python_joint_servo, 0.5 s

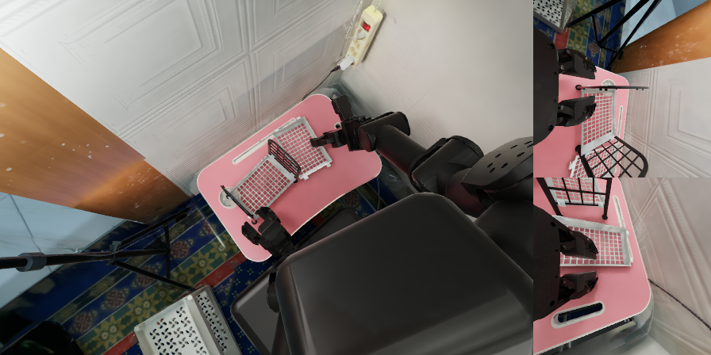R joints -10 -17 1 -41 -25 24 17, 365 -355 25, 47 17 -87, -18 -94 -28, 30. L joints 8 4 -50 -63 25 -14 45, 288 21 113, 76 7 -64, 9 -100 0, 41. Camera 173 48 1153, 18 -14 -97, -65 -76 -1
right.servo_j([-0.179, -0.304, 0.011, -0.712, -0.443, 0.425, 0.305])
right.gripper.move(0.030)
left.servo_j([0.132, 0.071, -0.880, -1.097, 0.444, -0.243, 0.784])
left.gripper.move(0.041)

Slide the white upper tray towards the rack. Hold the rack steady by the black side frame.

right.servo_j([-0.180, -0.328, 0.080, -0.707, -0.521, 0.408, 0.281])
left.servo_j([0.066, 0.085, -0.969, -1.040, 0.533, -0.292, 0.810])
left.gripper.move(0.040)
